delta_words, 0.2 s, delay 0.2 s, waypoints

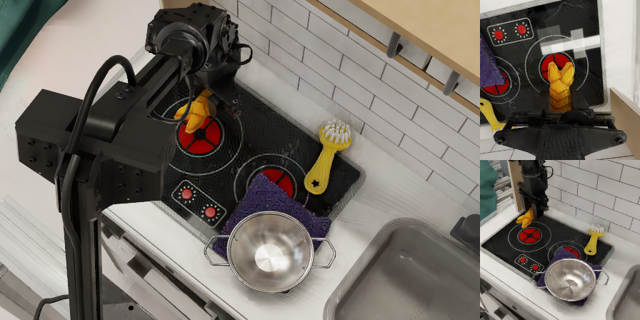R -34 816 403, 1 100 0, -64 1 77, 27. Camera 878, 0 93 37, 100 0 0

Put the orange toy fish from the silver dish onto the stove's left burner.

R left 2 down 16 away 5 tipaway 0 close 27
